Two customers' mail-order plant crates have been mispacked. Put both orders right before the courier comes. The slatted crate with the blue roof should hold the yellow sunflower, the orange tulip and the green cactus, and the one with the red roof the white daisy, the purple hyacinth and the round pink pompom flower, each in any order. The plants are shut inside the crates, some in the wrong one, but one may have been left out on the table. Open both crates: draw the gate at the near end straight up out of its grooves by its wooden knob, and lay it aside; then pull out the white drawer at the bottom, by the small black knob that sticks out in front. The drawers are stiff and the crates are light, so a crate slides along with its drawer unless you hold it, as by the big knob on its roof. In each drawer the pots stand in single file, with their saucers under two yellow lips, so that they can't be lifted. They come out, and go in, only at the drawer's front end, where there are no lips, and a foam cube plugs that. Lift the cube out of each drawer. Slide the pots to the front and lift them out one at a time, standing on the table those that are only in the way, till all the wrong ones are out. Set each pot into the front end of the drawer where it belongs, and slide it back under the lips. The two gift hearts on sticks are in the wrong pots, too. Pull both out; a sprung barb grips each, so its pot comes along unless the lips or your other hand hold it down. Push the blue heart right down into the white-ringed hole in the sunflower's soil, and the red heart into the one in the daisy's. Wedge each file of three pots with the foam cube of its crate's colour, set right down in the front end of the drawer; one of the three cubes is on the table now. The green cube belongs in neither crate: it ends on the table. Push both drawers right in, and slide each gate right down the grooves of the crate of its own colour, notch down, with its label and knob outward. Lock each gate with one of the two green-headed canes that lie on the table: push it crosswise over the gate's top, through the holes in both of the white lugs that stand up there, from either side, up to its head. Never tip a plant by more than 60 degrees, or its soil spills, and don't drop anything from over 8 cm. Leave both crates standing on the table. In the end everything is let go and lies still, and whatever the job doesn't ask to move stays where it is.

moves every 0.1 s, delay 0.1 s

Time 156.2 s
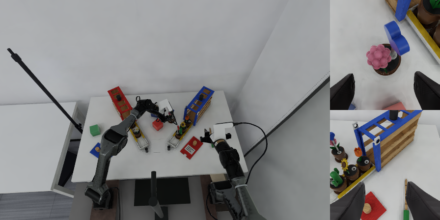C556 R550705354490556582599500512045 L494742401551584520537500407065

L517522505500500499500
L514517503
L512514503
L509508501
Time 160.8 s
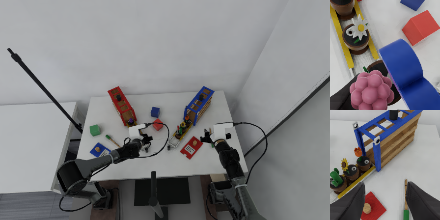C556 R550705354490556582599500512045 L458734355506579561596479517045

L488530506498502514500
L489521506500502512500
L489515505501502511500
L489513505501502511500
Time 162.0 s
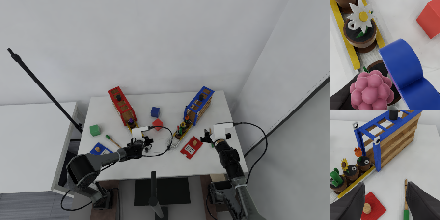C556 R550705354490556582599500512045 L456742357498581559598491515045

hold
hold
hold
L499504502499499501500
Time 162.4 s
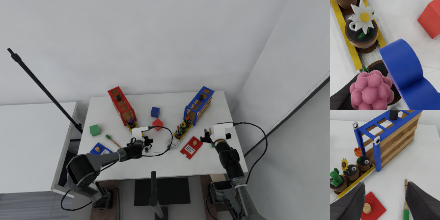C556 R550705354490556582599500512045 L456742357498581559599492515045

L497508503499498502500
L497509505498498502500
L498508506499498501500
L500503505
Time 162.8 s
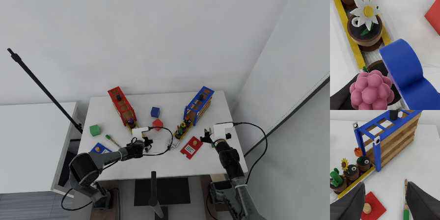C556 R550705354490556582599500512045 L454745357494582557599495517045

L503500504
L504501504500500499500
L505504504499500500500
L506507504499500501500
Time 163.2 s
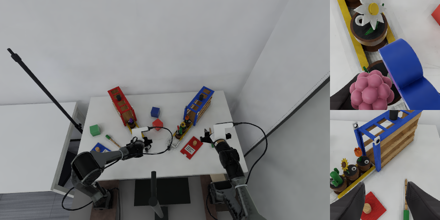C556 R550705354490556582599500512045 L453747357492583556598497518045

L505510503498500502500
L504510501
L503509500
L503508498
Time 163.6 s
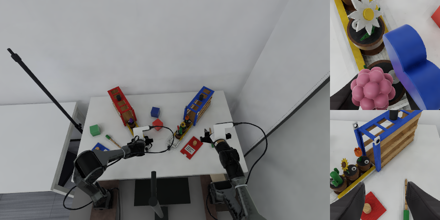C556 R550705354490556582599500512045 L454747359490583556598499518045

L503508498
L503508498
L502508498
L503508498
L503508498
L503505497499500498500
L502502497500500497500
L502499497500500496500
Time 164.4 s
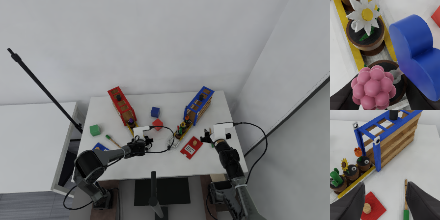C556 R550705354490556582599500512045 L454747359490583556598500518045

L501497497500500496500
L504495497501500496500
L506494498501501496500
L506494498501501496500
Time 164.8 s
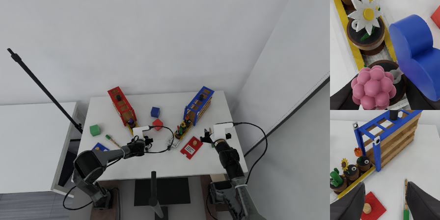C556 R550705354490556582599500512045 L454747359491583556598498518045

L505495498501501497500
L505500498500501498500
L504504499499500500500
L505507499
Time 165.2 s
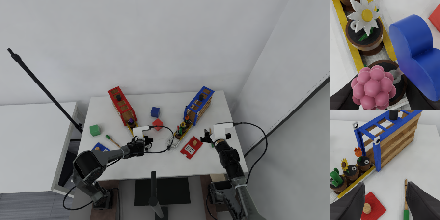C556 R550705354490556582599500512045 L454747359492582556598497518045

L505510499498500501500
L504508499
L504504499
L505501500
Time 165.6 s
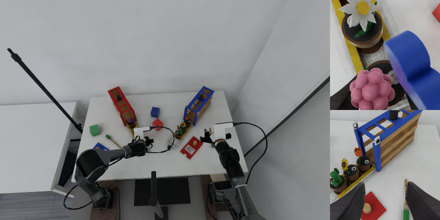C556 R550705354490556582599500512045 L454749359491583555598499518045

L504501500
L504501500
L504501499
L504501499
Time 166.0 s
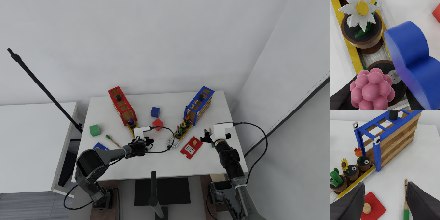C556 R550705354490556582599500512045 L454749359491583555598499518045

L504501499
L503501499
L502501499
hold
hold
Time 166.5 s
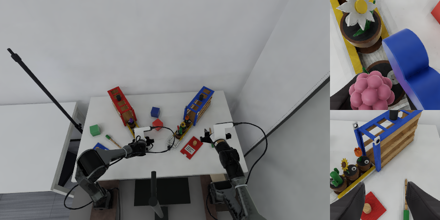C556 R550705354490556582599500512045 L455749359491583555598499518045

hold
L498499505
L494498510
L490498517
L487498522
